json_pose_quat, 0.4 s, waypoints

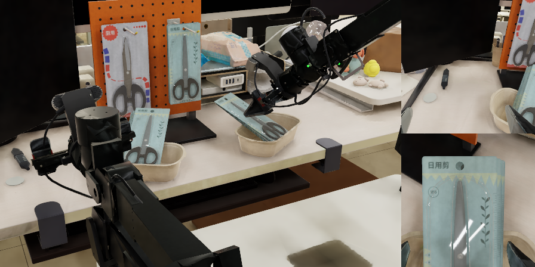R 360 -157 89, 64 36 -68, 48 -88 -1, 88. L 246 304 155, 100 -1 -7, 0 -100 9, 89. Camera -582 487 517, 81 -42 -40, -46 -89 0
{"right": {"position": [0.360, -0.157, 0.089], "rotation": [0.102, -0.889, -0.227, -0.385], "gripper": 0.088}, "left": {"position": [0.246, 0.304, 0.155], "rotation": [0.033, 0.732, 0.030, 0.680], "gripper": 0.089}}

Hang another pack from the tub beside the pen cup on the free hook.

{"right": {"position": [0.367, -0.155, 0.070], "rotation": [0.098, -0.892, -0.229, -0.378], "gripper": 0.089}}
